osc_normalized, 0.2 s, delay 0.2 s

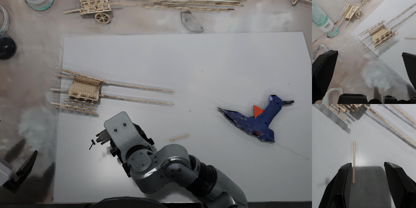R 222 41 50, 50 33 -80, 55 -84 0, 38. L 185 231 182, 78 -41 -48, -60 -72 -35, 81. Camera 150 6 876, 16 -4 -99, 4 -100 5

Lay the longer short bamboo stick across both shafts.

[-0.002, 0.014, -0.005, -0.003, -0.005, -0.013, 0.07, 0.000, 0.000, 0.000, 0.000, 0.000, 0.000, -1.00]
